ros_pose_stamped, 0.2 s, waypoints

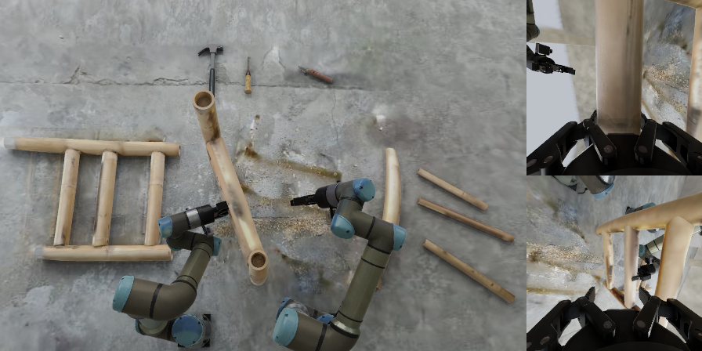R 443 -153 507, 8 59 -80, -24 79 56, 88. L 477 77 340, 35 -92 -20, -5 20 -98, 77. Camera 2 3 2158, 31 -1 -95, 0 -100 1
right_pose: {position: {x: 0.4432, y: -0.1530, z: 0.5071}, orientation: {x: -0.103, y: 0.944, z: 0.303, w: 0.078}}
right_gripper: {position: 0.0876}
left_pose: {position: {x: 0.4774, y: 0.0766, z: 0.3400}, orientation: {x: -0.130, y: 0.763, z: -0.621, w: 0.122}}
left_gripper: {position: 0.0766}

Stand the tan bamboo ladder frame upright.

right_pose: {position: {x: 0.4650, y: -0.0918, z: 0.5281}, orientation: {x: -0.125, y: 0.912, z: 0.391, w: 0.012}}
left_pose: {position: {x: 0.4774, y: 0.0766, z: 0.3400}, orientation: {x: -0.131, y: 0.763, z: -0.621, w: 0.122}}
left_gripper: {position: 0.0360}
